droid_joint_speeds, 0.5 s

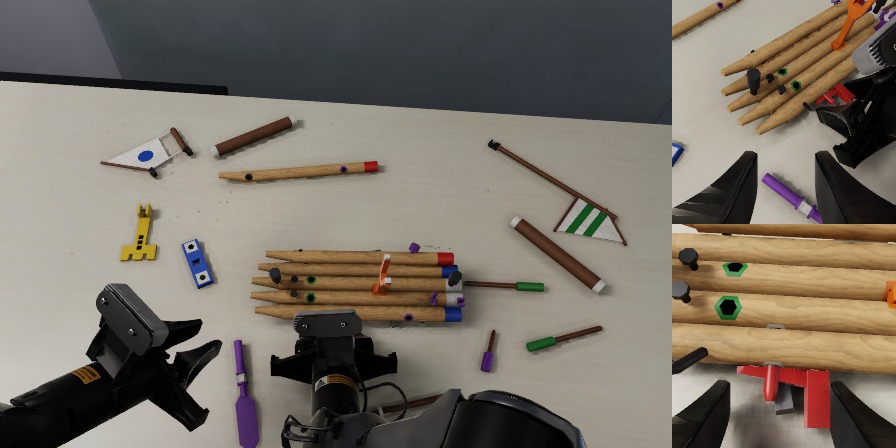R joints 76 121 -48 80 -43 -25, 271 3 21, 80 11 -59, 12 -99 -3, 52. L joints -36 43 -16 -41 12 42, 197 149 153, 66 -50 -56, -61 -80 0, 30. Camera -8 -31 734, 55 6 -83, 10 -99 0

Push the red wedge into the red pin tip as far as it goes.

[0.00, -0.02, 0.02, 0.00, 0.03, 0.00, 0.46, 0.00, 0.00, 0.00, 0.00, 0.00, 0.00, 0.69]
